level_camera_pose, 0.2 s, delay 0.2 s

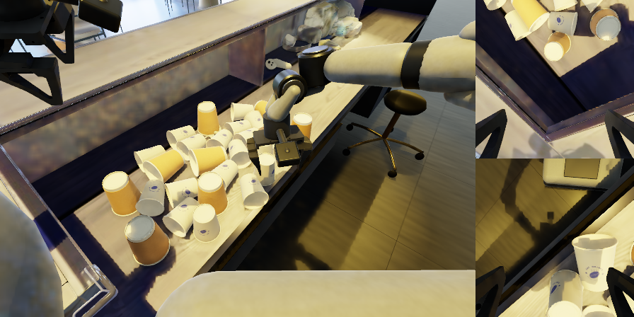R 98 415 376, 14 96 -23, -99 12 -9, 89. L -256 158 321, -10 98 19, 19 21 -96, 89. Base. Camera 574, 0 71 70, 100 0 0
R525604344514596477401512491089 L436539330490598519519521404089 B500500500

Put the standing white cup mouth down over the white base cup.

R524604344 B516510522
